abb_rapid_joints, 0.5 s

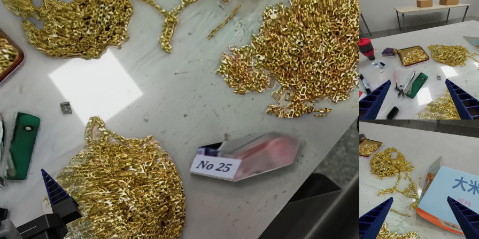R joints 7 -46 -14 -133 -48 58 -86, 415 -310 215, 79 22 -57, 28 -96 2, 103. L joints 19 64 -1 -122 52 7 87, 423 293 217, 88 -38 -30, -40 -92 -1, 103. Camera 187 169 973, 15 -17 -97, -75 -66 0
T_ROB_R: MoveAbsJ [7.4,-46.1,-13.9,-132.6,-48.5,58.2,-85.7], vmax, fine, tool0;
T_ROB_R: g_MoveTo 103.4;
T_ROB_L: MoveAbsJ [19.3,63.8,-0.6,-121.7,52.0,7.0,87.2], vmax, fine, tool0;
T_ROB_L: g_MoveTo 103.4;

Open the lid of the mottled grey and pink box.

T_ROB_R: MoveAbsJ [22.1,-39.6,-12.8,-141.6,-45.3,50.3,-91.0], vmax, fine, tool0;
T_ROB_L: MoveAbsJ [14.1,87.1,-18.4,-121.8,55.2,-8.9,83.1], vmax, fine, tool0;
